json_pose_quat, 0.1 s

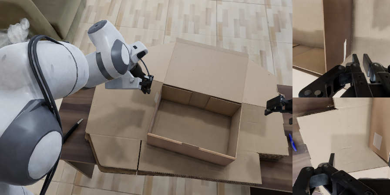R 423 -353 238, 3 19 -98, 15 97 19, 88. L 512 111 156, -7 -44 -90, 13 89 -44, 14. Camera 59 49 966, 46 6 -89, 14 -99 0
{"right": {"position": [0.423, -0.353, 0.238], "rotation": [0.007, 0.077, 0.992, 0.097], "gripper": 0.088}, "left": {"position": [0.512, 0.111, 0.156], "rotation": [0.019, -0.072, -0.971, 0.227], "gripper": 0.014}}

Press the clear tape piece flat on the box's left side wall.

{"right": {"rotation": [0.007, 0.078, 0.992, 0.098]}, "left": {"position": [0.509, 0.103, 0.124], "rotation": [0.024, -0.077, -0.962, 0.261], "gripper": 0.013}}
